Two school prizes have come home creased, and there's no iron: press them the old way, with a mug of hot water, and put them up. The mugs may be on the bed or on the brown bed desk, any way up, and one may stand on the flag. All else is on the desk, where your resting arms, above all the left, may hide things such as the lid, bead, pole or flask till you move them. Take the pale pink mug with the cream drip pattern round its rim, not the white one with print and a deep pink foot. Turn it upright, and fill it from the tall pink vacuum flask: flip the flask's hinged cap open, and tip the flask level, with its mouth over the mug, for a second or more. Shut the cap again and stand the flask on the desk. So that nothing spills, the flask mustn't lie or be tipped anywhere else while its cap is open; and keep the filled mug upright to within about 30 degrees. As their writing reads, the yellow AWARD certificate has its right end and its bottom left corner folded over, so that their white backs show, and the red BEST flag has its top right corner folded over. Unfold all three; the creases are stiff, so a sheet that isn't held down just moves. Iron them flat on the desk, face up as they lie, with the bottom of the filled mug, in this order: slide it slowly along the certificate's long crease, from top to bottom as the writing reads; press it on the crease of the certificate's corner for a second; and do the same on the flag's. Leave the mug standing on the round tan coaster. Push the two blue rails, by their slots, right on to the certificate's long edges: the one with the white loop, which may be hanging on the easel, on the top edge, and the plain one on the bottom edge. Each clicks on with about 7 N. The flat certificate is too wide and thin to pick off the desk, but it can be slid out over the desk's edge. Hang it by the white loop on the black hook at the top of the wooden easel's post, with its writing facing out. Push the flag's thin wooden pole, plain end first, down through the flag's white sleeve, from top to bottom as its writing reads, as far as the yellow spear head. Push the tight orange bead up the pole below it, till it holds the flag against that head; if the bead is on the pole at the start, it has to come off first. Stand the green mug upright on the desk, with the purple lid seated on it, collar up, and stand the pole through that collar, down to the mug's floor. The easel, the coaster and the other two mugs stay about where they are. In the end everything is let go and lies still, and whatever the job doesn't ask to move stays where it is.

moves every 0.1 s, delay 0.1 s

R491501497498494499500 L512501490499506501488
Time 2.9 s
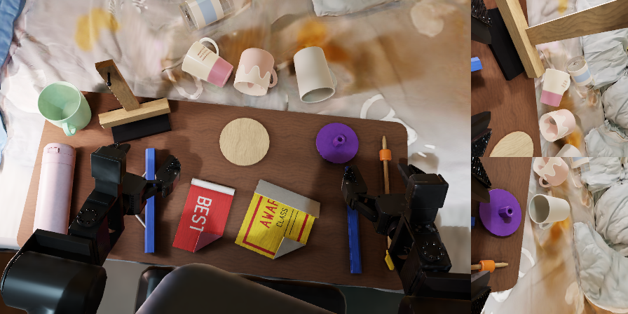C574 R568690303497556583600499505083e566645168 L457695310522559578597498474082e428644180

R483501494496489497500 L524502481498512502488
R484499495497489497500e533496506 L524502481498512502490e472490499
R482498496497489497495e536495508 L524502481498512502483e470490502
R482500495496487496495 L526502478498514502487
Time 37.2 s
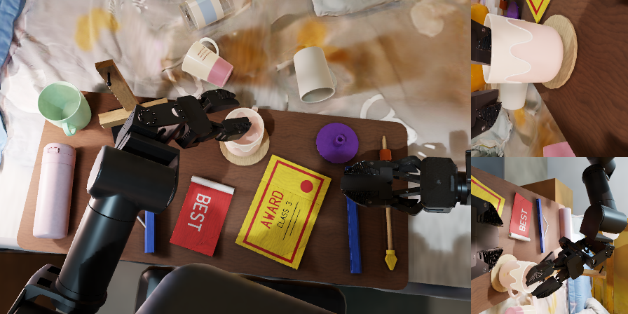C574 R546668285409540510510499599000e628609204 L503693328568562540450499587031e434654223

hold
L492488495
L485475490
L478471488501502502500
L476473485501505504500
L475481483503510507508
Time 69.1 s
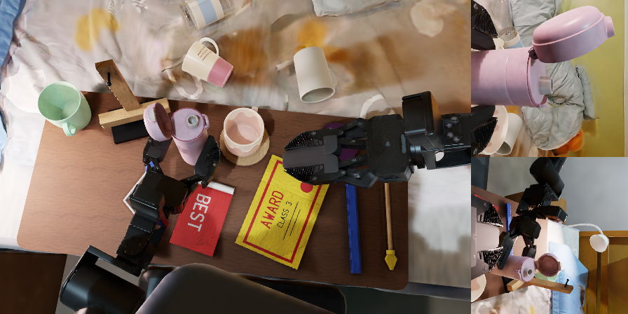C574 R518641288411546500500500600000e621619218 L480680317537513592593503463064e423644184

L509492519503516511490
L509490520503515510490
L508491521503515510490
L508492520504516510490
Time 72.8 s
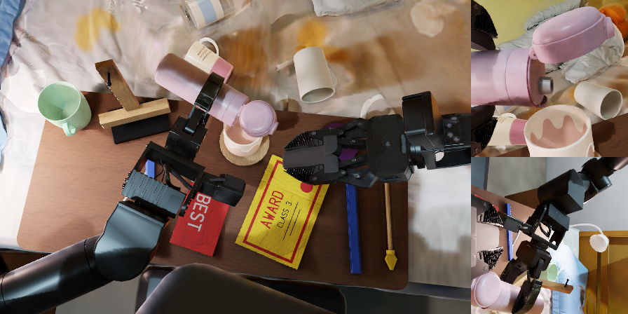C574 R518641288411546500500500600000e621619218 L490674333533537587471591472064e404642227

L500498501
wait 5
L500498500496500493490
L501498499493500486490
L501498499492500485490
L501500498491500485490
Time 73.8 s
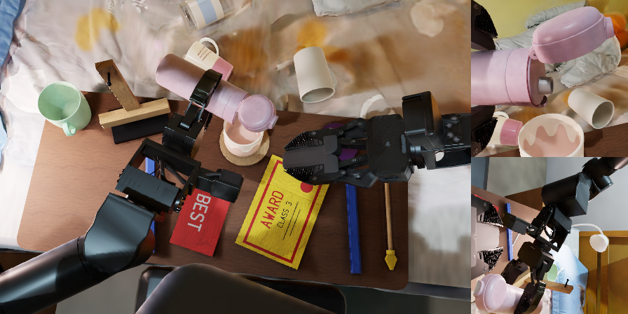C574 R518641288411546500500500600000e621619218 L490673334537538584483592465064e403641227

L501499498492500485490
L501499498492500485490
L502501498492500485490
L503501498492500485490
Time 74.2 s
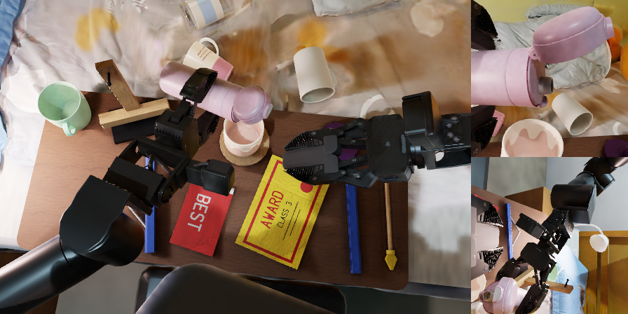C574 R518641288411546500500500600000e621619218 L491672333546540579504588453064e401640224

L503502497491500485490
L504502497491500485490
L504503497492500485490
L504503497492500484490
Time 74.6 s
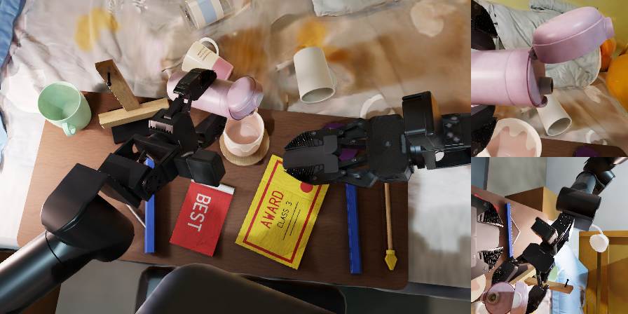C574 R518641288411546500500500600000e621620219 L493673332555539574522579442064e401640221

R492497513500505496500 L502504497492500486490
R485494526499510493500 L501504499493500488490
R482489527500509493500 L501503499495500490490
R482490528500509493500 L499502500495500490490
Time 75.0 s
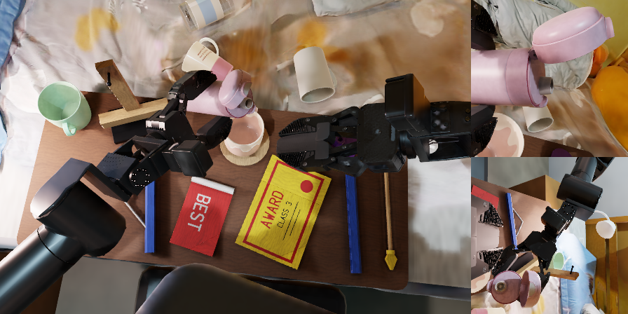C574 R515641294414551507508501600000e619621224 L494674331561536570535567435064e401641219

R481490530500510492500 L498502500494500489490
R482490527500509493500 L497502501494500490490
R482490528500509493500 L496502501494501490490
R481491530499510493500 L494502502494501490490
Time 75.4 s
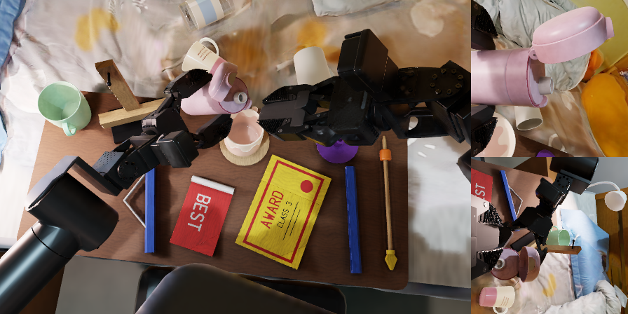C574 R509638306422560518523501597000e609623240 L494674331566532568544556430064e402642218

R479490529499509494500 L492502503494500490490
R476490525499507495500 L493501503494500490490
R473490522499505496500 L494501502495500490490
R470489520500504497500e476475530 L493500503495500490490
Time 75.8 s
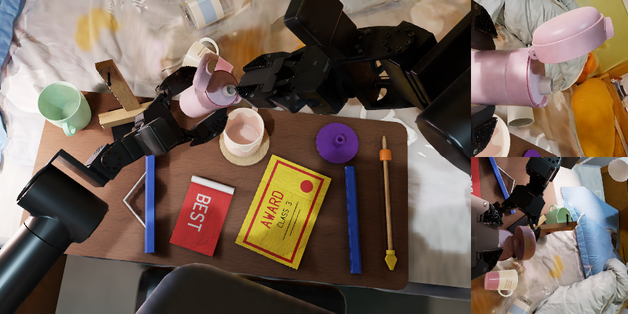C574 R499634318431567526536500593000e592621258 L491674333571528565552541425064e403642217

R483493516500503498500 L496501501496500493490
R482493513
R473493512 L501500498
R466490512 L501500498
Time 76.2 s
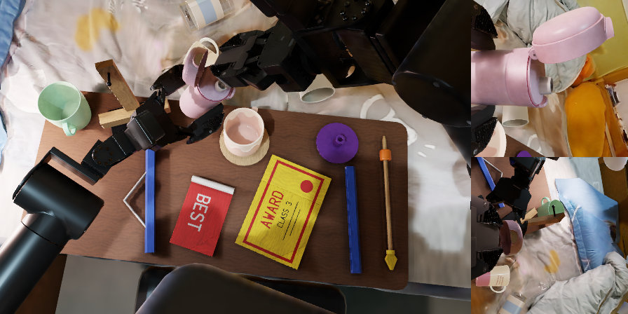C574 R492632324434569529539500592000e585615266 L489674334573525564555534424064e404643217

R479494509e487483512 L501500498
R478500510e491483510 L501500499
R474505516 L501500498
R473506511 L501500498
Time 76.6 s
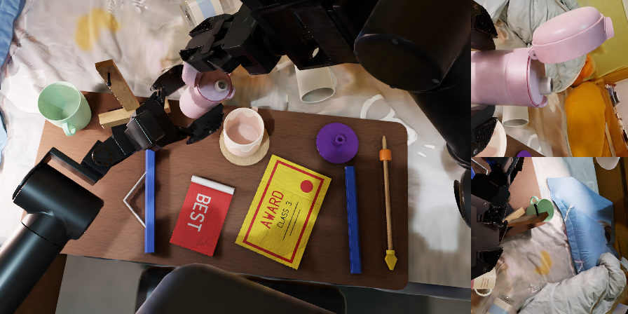C574 R479629330433569529539500592000e577609272 L489675334573525564555534424064e404643217

R476514510 L502499499
R476521512e491491505 L502499499
R483518505e497489505 L502499499
R505515501 L502500498
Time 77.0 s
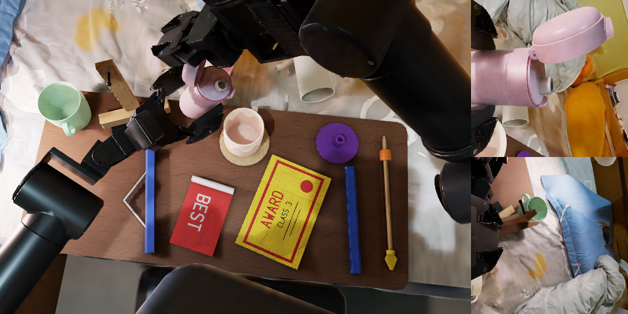C574 R469635333433568528538500592000e572607274 L489675334573525564555534424064e404643217

R518515497 L501500498
R525511492
R526505488e530499492 L501500498
R528504488e532497491
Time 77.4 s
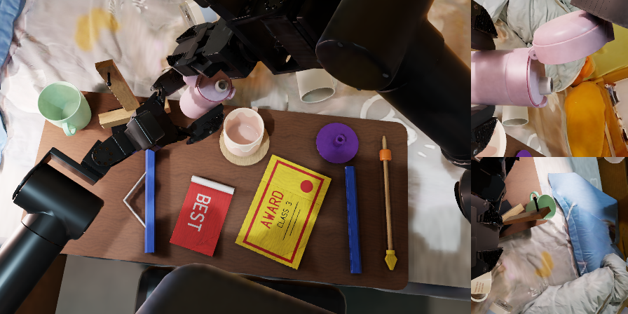C574 R476639331433569528539500592000e579608272 L489675334573525564555534424064e404643217

R529509489
R516506493
R512508493
R514510493
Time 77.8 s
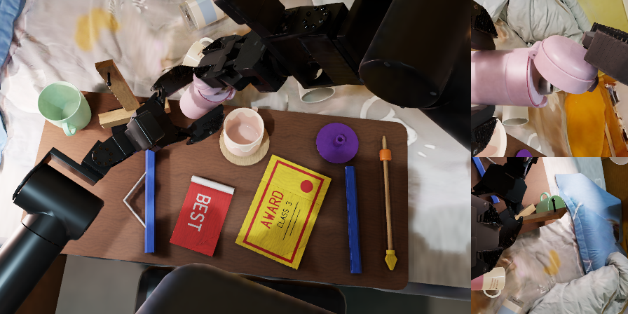C574 R484641328434569529539500592000e589608268 L489675334573525564555534423064e404643217

R516512494
R509508496
R506508496e509497497
R506509497e509497496
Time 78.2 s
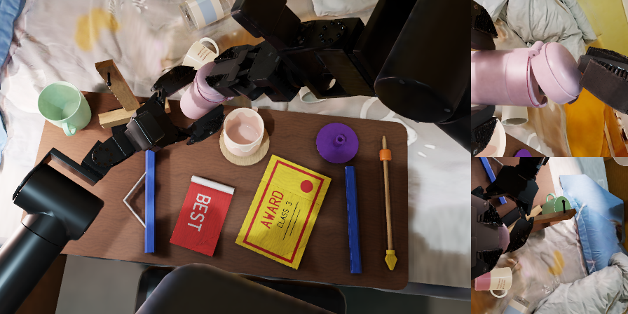C574 R489644326433569529539500592000e594609265 L490675333573525563555533423064e404643217

R507509498
R505506498
R505507497
R505508497
